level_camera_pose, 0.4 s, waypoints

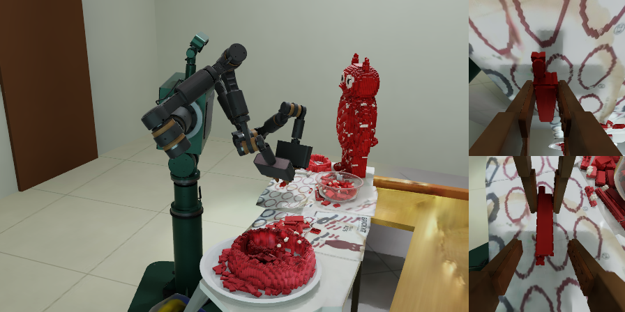R 190 746 1751, 35 77 54, 84 0 -54, 37. L 219 755 1797, -19 94 -28, 84 1 -54, 15. Base. Camera 816, 0 34 94, 100 0 0
R548686688535577554584500446037 L555689699481594472584501446015 B500500500

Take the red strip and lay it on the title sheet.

R549689689535577554584500446036 L555689699481594472584501446000
